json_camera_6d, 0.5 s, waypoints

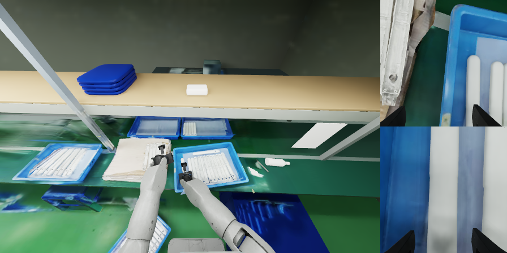R -40 396 920, -11 27 96, 98 -14 15, 47. L -166 244 859, 6 20 98, 96 -29 0, 55. Base. Camera 981, 0 -71 -70
{"right": {"position": [-0.040, 0.396, 0.920], "rotation": [-0.175, -0.952, 0.250, 0.979, -0.140, 0.151], "gripper": 0.047}, "left": {"position": [-0.166, 0.244, 0.859], "rotation": [-0.283, -0.937, 0.207, 0.957, -0.289, 0.003], "gripper": 0.055}, "base": [0.000, 0.000, 0.000]}

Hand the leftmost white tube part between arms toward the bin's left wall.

{"right": {"position": [-0.042, 0.412, 0.927], "rotation": [-0.145, -0.954, 0.264, 0.984, -0.112, 0.137], "gripper": 0.048}, "left": {"position": [-0.165, 0.245, 0.858], "rotation": [-0.286, -0.936, 0.206, 0.957, -0.292, 0.003], "gripper": 0.056}, "base": [0.000, 0.000, 0.000]}
